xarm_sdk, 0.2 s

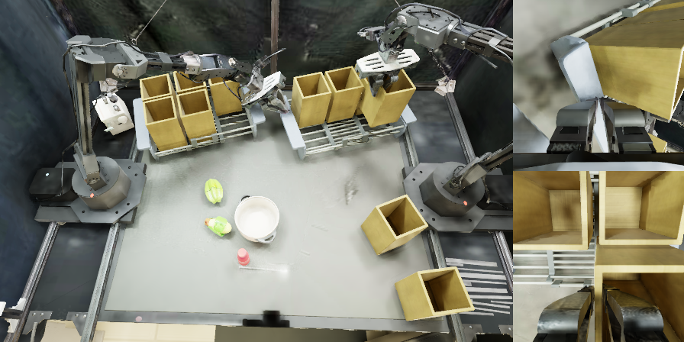R 239 -278 179, 0 0 -100, 28 -96 0, 6. L 247 -34 93, -4 -73 -68, -6 -68 73, 0. Camera -380 9 831, 49 4 -87, 4 -100 -3
right.set_servo_cartesian([238.6, -278.5, 179.3, 179.8, -0.2, 16.2])
right.set_gripper_position(97)
left.set_servo_cartesian([246.6, -34.2, 93.3, 133.2, -0.8, -4.2])
left.set_gripper_position(3)

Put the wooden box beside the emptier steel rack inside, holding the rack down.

right.set_servo_cartesian([236.6, -280.3, 159.4, 179.7, -0.1, 16.2])
right.set_gripper_position(0)
left.set_servo_cartesian([243.7, -25.0, 74.1, 135.6, 0.0, -4.7])
left.set_gripper_position(17)
